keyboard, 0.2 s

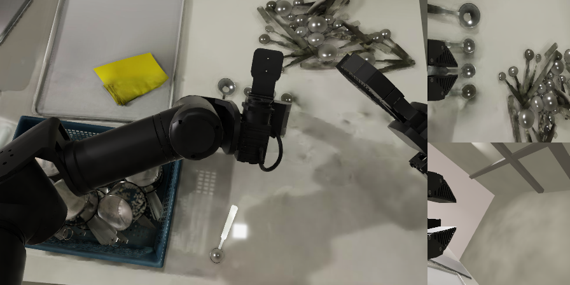R 208 508 302, -75 -26 60, 10 86 50, 37. L 115 736 336, 16 85 50, 97 -5 -23, 12. Camera 782, 0 95 33, 100 0 0

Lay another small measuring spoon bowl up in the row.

R> f2 s3 i1 q1 l1 z2 L> d1 f8 q1 j2 x12
